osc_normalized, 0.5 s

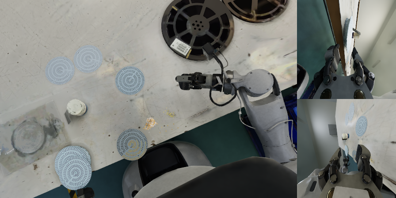R 359 -169 158, 50 81 -32, -7 -34 -94, 47. L 124 327 24, 98 -2 -21, 21 0 98, 36. Camera 233 4 859, 15 -6 -99, -39 -92 0

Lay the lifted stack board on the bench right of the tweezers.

[-0.029, 0.309, -0.113, 0.392, 0.190, 0.000, 0.33, 0.094, 0.000, 0.006, 0.000, 0.000, 0.000, 0.95]
